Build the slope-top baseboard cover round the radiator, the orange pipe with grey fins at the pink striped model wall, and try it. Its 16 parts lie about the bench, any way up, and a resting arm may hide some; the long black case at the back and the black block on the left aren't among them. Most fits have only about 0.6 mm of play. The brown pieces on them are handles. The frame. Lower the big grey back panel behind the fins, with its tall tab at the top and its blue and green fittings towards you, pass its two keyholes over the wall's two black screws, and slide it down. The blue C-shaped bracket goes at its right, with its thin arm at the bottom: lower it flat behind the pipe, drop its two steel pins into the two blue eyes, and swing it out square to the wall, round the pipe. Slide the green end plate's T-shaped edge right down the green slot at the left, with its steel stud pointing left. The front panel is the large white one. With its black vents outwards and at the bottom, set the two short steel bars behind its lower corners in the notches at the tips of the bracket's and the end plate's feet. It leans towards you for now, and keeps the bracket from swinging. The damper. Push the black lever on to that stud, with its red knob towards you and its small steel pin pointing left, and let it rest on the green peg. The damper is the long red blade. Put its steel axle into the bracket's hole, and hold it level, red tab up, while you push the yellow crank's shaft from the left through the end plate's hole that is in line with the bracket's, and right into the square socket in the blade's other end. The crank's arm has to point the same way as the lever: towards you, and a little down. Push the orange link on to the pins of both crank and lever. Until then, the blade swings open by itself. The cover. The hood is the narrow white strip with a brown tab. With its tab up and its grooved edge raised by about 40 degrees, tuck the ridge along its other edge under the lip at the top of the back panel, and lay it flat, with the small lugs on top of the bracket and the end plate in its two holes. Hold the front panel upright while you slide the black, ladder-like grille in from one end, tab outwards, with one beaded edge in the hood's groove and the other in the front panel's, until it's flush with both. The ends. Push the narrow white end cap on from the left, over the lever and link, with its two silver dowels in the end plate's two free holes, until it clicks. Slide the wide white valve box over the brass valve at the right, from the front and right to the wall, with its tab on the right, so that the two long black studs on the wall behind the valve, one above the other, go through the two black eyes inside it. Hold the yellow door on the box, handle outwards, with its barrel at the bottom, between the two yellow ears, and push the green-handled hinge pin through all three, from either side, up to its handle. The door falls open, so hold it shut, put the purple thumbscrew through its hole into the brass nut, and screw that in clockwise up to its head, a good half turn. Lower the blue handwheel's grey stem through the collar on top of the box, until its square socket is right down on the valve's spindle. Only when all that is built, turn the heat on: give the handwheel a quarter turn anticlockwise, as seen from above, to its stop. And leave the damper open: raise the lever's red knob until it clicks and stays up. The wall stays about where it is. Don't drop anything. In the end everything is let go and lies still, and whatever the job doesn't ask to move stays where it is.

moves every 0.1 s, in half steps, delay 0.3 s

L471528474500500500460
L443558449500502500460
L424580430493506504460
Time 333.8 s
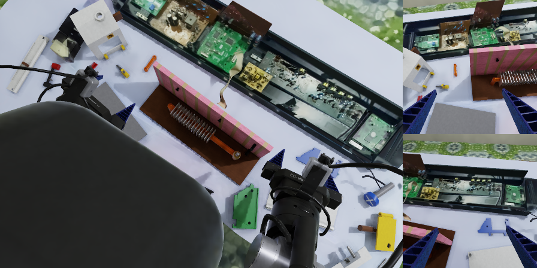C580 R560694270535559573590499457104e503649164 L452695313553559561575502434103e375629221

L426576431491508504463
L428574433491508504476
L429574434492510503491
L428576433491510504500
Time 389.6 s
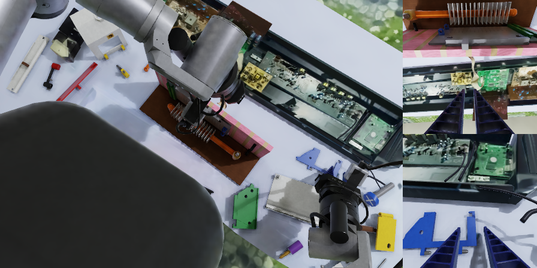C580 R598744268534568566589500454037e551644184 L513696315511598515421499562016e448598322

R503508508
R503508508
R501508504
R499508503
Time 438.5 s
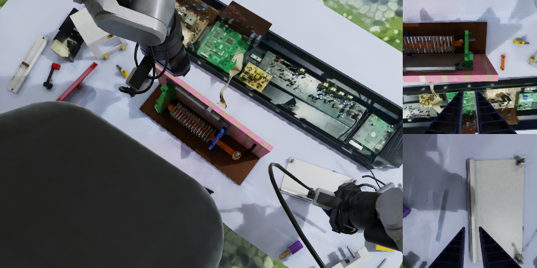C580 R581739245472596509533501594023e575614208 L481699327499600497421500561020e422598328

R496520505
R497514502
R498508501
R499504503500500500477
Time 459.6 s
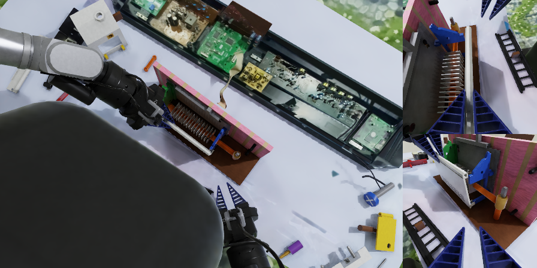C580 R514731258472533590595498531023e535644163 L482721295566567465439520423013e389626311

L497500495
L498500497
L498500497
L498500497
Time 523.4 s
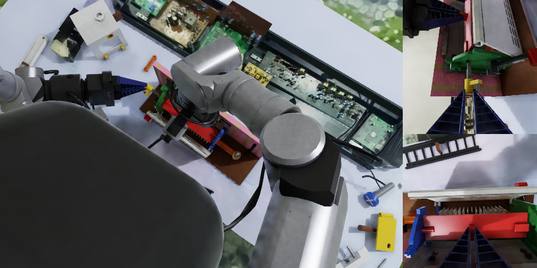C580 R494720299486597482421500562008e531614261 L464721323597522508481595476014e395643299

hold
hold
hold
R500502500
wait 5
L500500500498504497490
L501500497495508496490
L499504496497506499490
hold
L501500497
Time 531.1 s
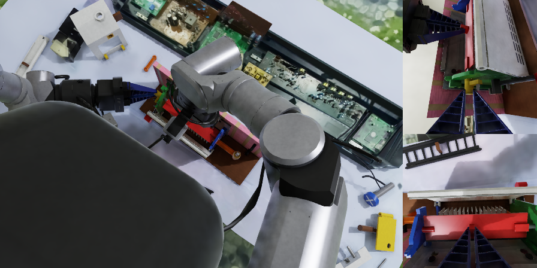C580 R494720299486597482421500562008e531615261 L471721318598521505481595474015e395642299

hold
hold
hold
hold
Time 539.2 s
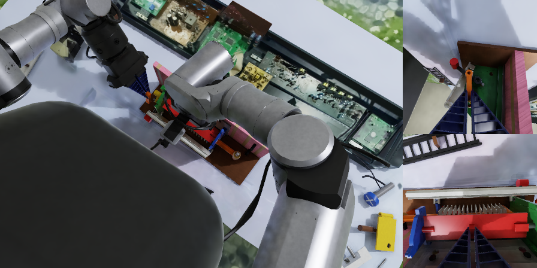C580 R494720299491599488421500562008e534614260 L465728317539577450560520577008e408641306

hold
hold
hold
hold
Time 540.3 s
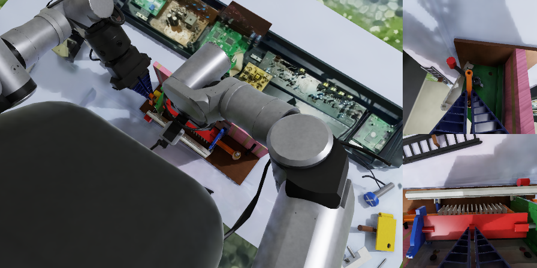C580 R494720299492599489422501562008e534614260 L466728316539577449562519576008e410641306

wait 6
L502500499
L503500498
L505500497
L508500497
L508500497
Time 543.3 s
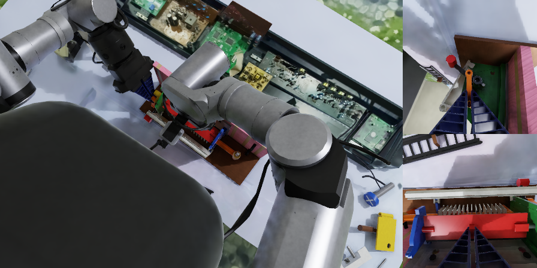C580 R494720299492599489421501562008e533614260 L468728315538578450561519577008e409642305

L510498493
L500500500500500500494
hold
hold
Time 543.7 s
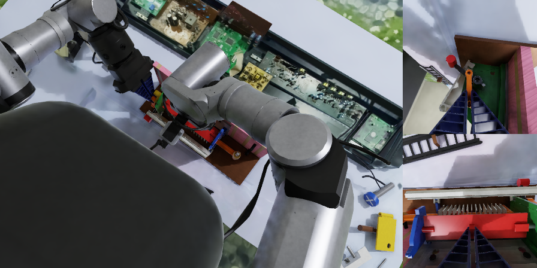C580 R494720299492599489421501562008e533614260 L468728315538578450561520577008e409642305

hold
R500500500502500499515 L502500499500500500514
R500500500502500499515 L502500499500500500508
R500500500501498502511 L502500499500500500505
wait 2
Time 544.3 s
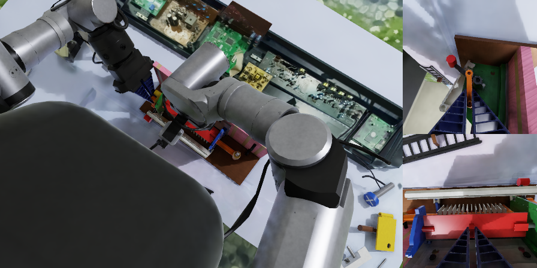C580 R494720299493599490421501562020e533613260 L468728315538578450561520577017e409642305

R499502496
R499502496
hold
hold
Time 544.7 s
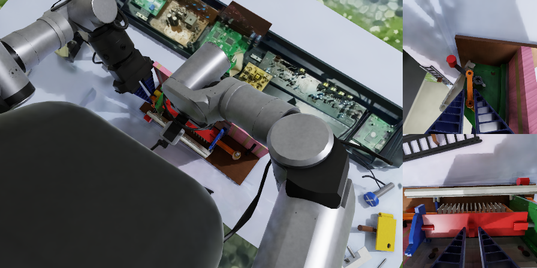C580 R494720299492599490421500561021e534613260 L468728315538578450561520577016e409642305

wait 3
R502472503 L491476515
R504446507 L479454530
R498436504 L451456542508496512500
R492442491 L432468539514492525500
R465466449 L403484534522492534517
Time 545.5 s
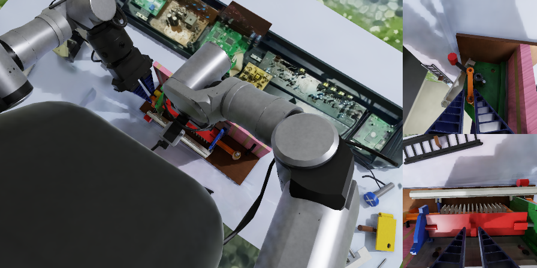C580 R495715299492599490421500561021e536611260 L466724317538578450561520577016e405640305

R442488414 L384496535525492539517
R456498436 L376502533525494539510
R488498482 L376502533525494534500
R502498503 L376504533522496531500
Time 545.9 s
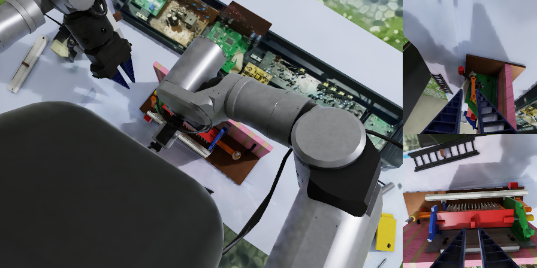C580 R488708290492599490422500563021e539605261 L446720326521591464550522584031e392634306

L376504533521498529500
L376506533523498528500e453476476
L376508533524500525500e455480472
L377508535522502524500
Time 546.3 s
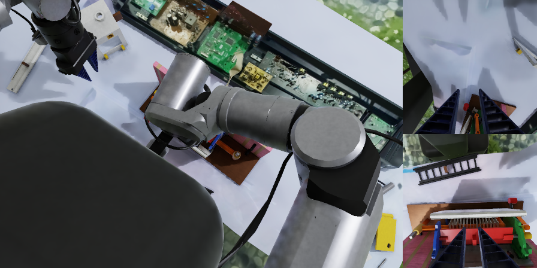C580 R486708287492599490421500561021e539605261 L421721333499598481542518589032e379627303

L375510536524502525500
Re504508495 L374516534525504524500
Re504510495 L375520531525508524500
L393548527519508519500
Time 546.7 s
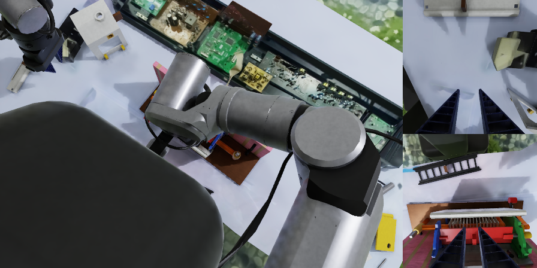C580 R487708288492599490421500561021e539605261 L395723341481598499541509591032e371622298

L412572522515506512500
L451548508507502507500e510536482
L479512501e503516491
L496498505
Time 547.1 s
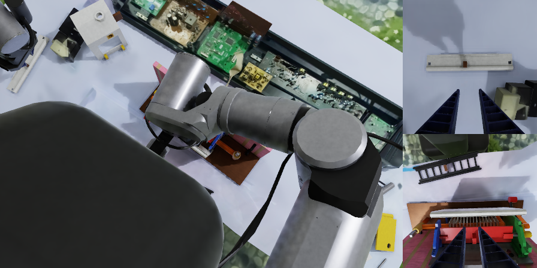C580 R487707288492599490421500561021e540606260 L374733348469594516546500589032e368622294

L494498502
L496498501
L497498502
L497498502
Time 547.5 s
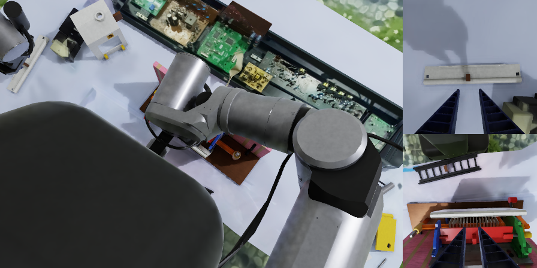C580 R487707288492599490421500561021e540606260 L371734348468593517546500589032e370626292

L497498502
L497498502
L497498502
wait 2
L492516503
L484534505
L486538504
L486534504
L491526504
L494522502
L497514502
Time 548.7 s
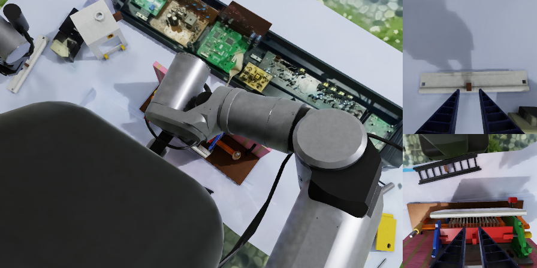C580 R487707288492599490421500561021e540606260 L368741349468593517546500589032e372630293

L498508501
L500504500502500499468
L503504498502500499468
L503502498500500500482
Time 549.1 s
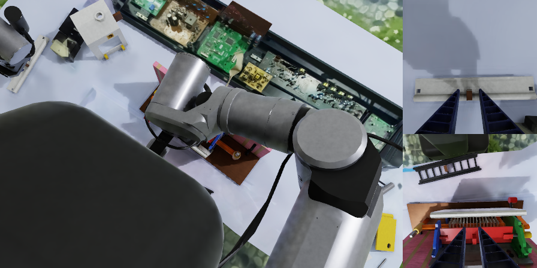C580 R487707288492599490421500561021e540606260 L367744350467593517545500589032e374632293

L504502499499500498494
L504502499499500498494
L502502499500498500494
hold
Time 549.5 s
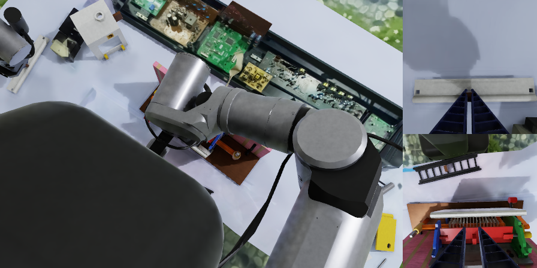C580 R487707288492599490421500561021e540606260 L367744350468593517546499589008e375632293

hold
hold
hold
hold
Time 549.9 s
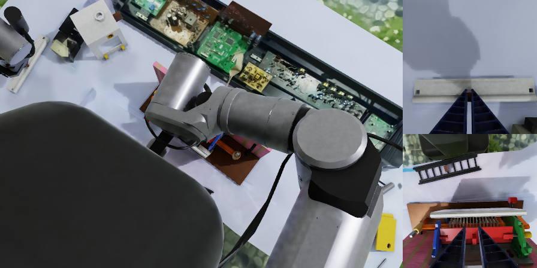C580 R487707288492599490421500561021e544607257 L367744350467593517545499589008e373630293

hold
R511500491501518521500 L503468498
R520500482500538540500 L502436496
R524502478496550548500 L511406481500504500494
R509498480493552552500 L527394454
R511498483494552549500 L559402440489528498494
R513500484494554549500 L583416437479552497494
R517500482493556548500 L598434438477558498494e490454511
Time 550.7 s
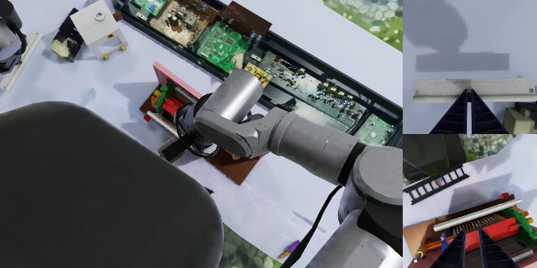C580 R490707285458591497449479583021e559611243 L369727344467593516544500590008e366620292

R520500482489558545500 L607446440477558498494e502480513
R518498484489556545500 L616456444480554494494
R523502485491558544500 L618462450482552495494
R528504484490560543500 L622470449483550496494
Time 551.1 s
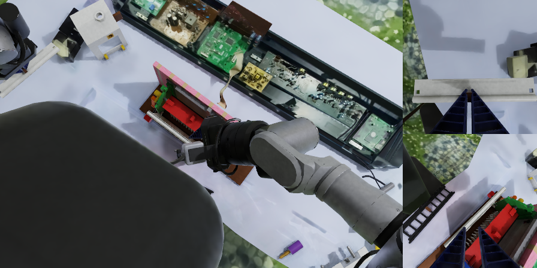C580 R493707281431571515495474596021e569619220 L388713331474596512575512565008e362609294

R527504483488560541500 L626476451485548495494
R530502483488562541500 L628480455486548493494
R531504482488562541500 L628482458486548493494
R531506482488562541500 L627486460488546493494
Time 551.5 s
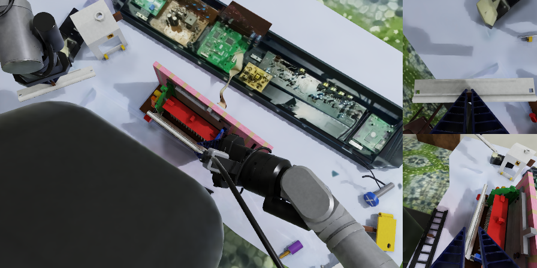C580 R498706278424549543541486590021e567629197 L412707320480598508593517533008e369615300

R529504481490562540500 L628488462490546495494
R529504481492564539500 L627492465491546494494
R529502481492564539500 L629494467490544492494e609520543
R527500483495564537500 L625494469491544494494e614506543
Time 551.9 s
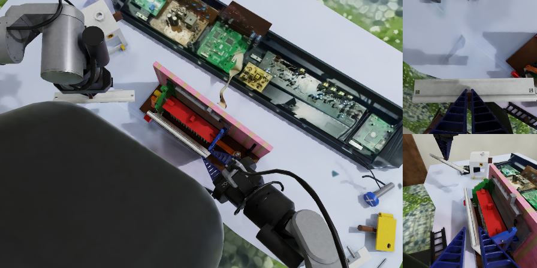C580 R503706275438531572577510563021e555636175 L439704311486599504599514498008e385626307

R527502483497566535500 L628494476493544493494
R531504478497564533500 L628498476493546493494
R536504474498562530500e371498462 L626498480493546493494
R523502485499536517500 L617514500494538494494e606478512
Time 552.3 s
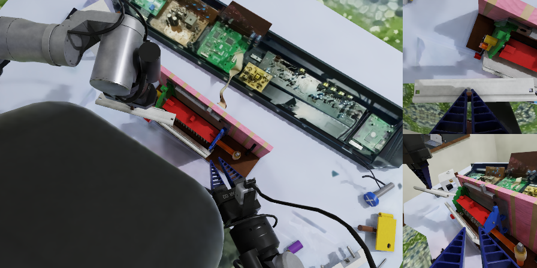C580 R509706272470521593591535522021e533641159 L466703304493600500593507465008e408631314

R504502495499510506500 L608528523497528495494e595472507
L555520526501514497494
L514506510
L497502502
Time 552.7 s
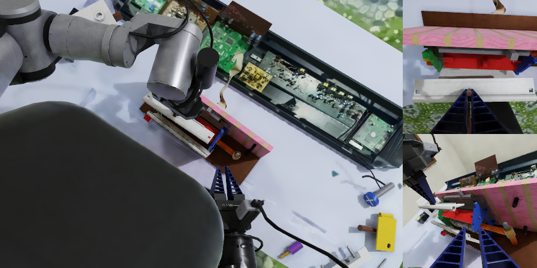C580 R513707268493520598588547497021e515641153 L491705303497600497579500439008e428631315

hold
hold
hold
L501502504
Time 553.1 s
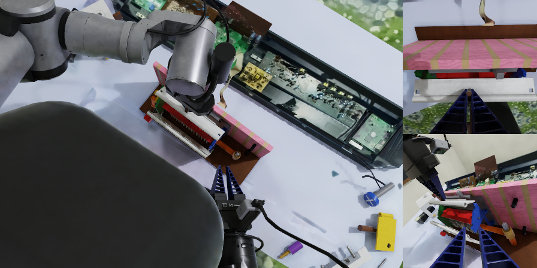C580 R513706268493520598588547497021e515641153 L493706304498600497579500438008e433630315

L502506506498500501494
L503508508
L504508507
L504508507498498501494e507488507
L502504503e507486507
L500500507
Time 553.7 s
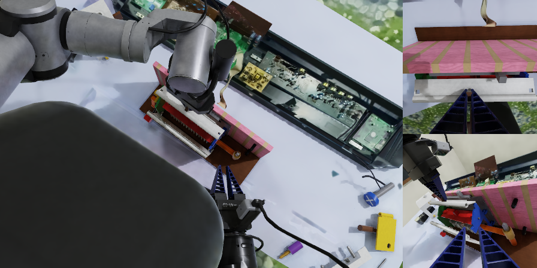C580 R513706268493520598588547497021e515641153 L493708305497600496579500438008e433629315

hold
hold
hold
hold
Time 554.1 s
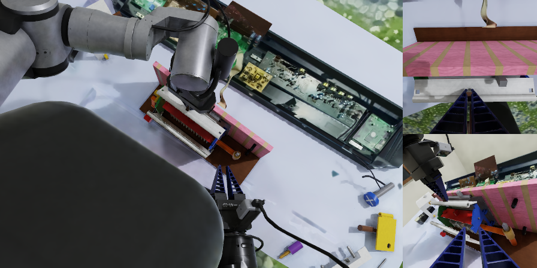C580 R513706268493520598588547497021e515641153 L493708305497600496579500439008e434628316

L502502503
L503504505
L505506504
L506506506
L505504504509502492494
L504504502517502486494
L498504494519502485494
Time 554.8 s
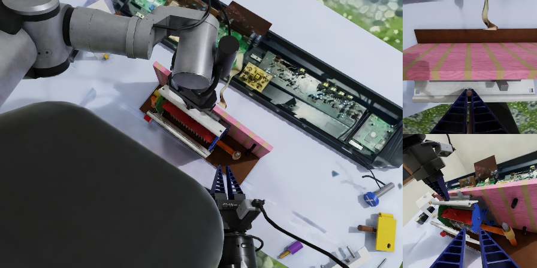C580 R513706268493520598588547497021e515641153 L494709307497600495579500439008e434628316

L498502494521500484494
L498500494521502481494
L498500494521502481494
L498500494520502482494
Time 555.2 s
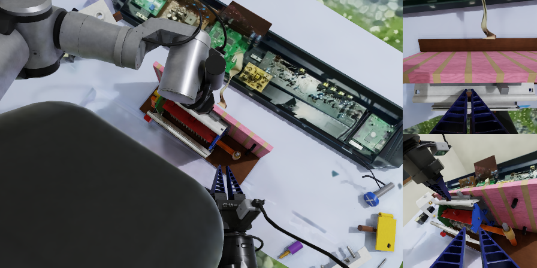C580 R513706268493520598588547497021e515641153 L495710307507599510580500439008e429630316

L500502493521502484494
L501504494521500484494
L500500500500500500494
L500500500500500500493
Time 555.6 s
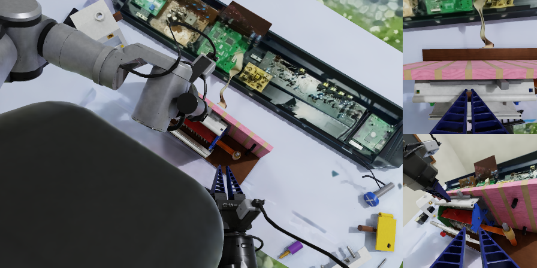C580 R513706268493520598588547497021e515641153 L494710307520594526579500439008e423632315

L502498506507498496494
hold
hold
hold
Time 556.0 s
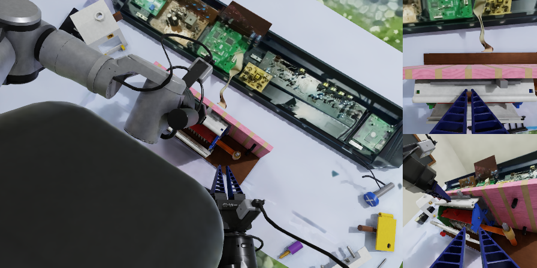C580 R513706268493520598588547497021e515641153 L495710307523593530579500439008e422633314

L499500498
L498500497
L498502497502500499494
L498502497
L498502497504500495494
L499502498509500492494
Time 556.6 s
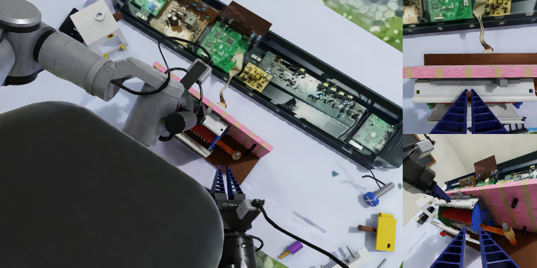C580 R513706268493520598588547497021e515641153 L494710307523592531579500439008e421633314

L498502497512500492494
L498502497510500493494
L498504497509500492494
L498504497509500492494
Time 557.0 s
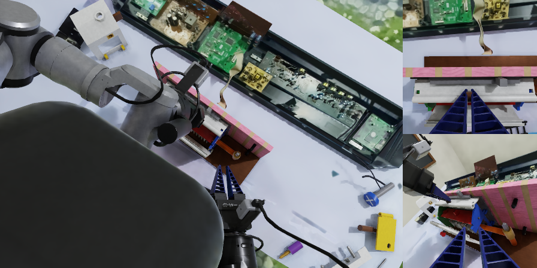C580 R513706268493520598588547497021e515641153 L494710307528589536579500439008e420635313

L498504497510500493494
L499504498510500493494
L499502498505500497494
hold
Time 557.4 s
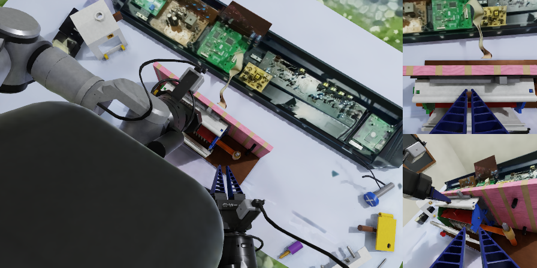C580 R513706268493520598588547497021e515641153 L494710307533584543580500439008e418637311

hold
hold
L497502499500500500514
L497502499500500500514
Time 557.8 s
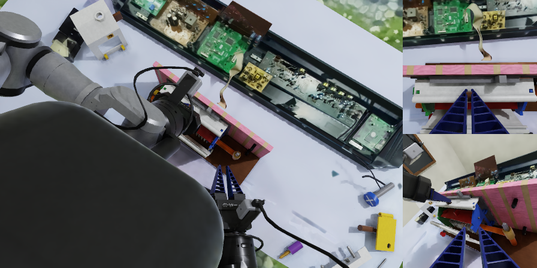C580 R513706268493520598588547497021e515641153 L494710307534583545579500439008e417638310

L500502500500500500510
hold
hold
hold
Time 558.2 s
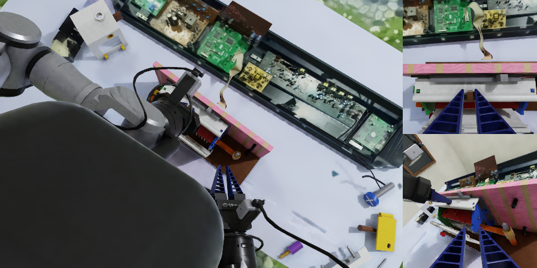C580 R513706268493520598588547497021e517641153 L494711307534583545580500439020e417638310

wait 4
R493500500505474485500 L491474487
R484500498508448471500 L480450473
R486504497506438465500 L459452477483500496500
R480502499507438467500 L440464489466498496500
R478502500509438466500 L407484511466500491481
R479504497508438464500 L387498521471504485481
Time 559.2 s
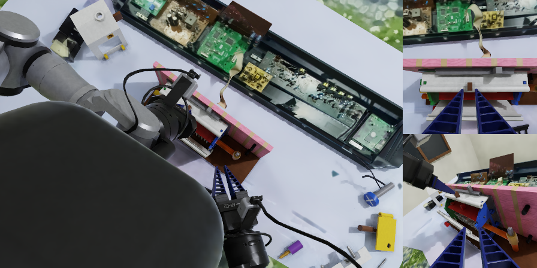C580 R510706268468519593591532525021e531640157 L489704302535585540579496439020e410633312

R479506497506438465500 L368520524482510488493e336386468
R476506496507438467500 L372526524494516487500e370392454
R476508496509438466500 L375554521498508497500
R479510497509440466500 L384572523
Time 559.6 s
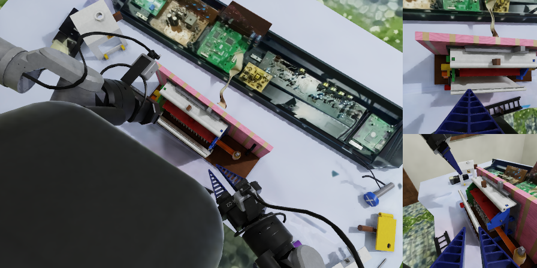C580 R505707267435527571575509565021e551637170 L468703306544587521575477439000e385616313

R479512497509438466500 L431548511
R479512497509438466500 L471518502
R480514499509438466500
R477516498507438467500e520474608
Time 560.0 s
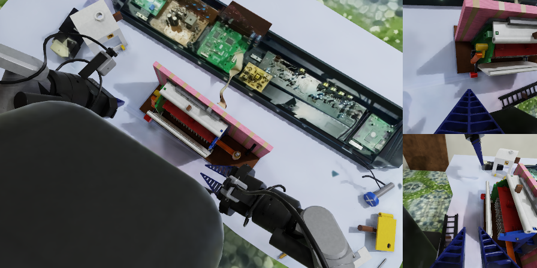C580 R499709266418542539539490592021e563633187 L447714310546587519573475436000e370605306

R477520498507438467500e508476612
R482524498508438464500
R483526499509440466500
R483528499509438466500
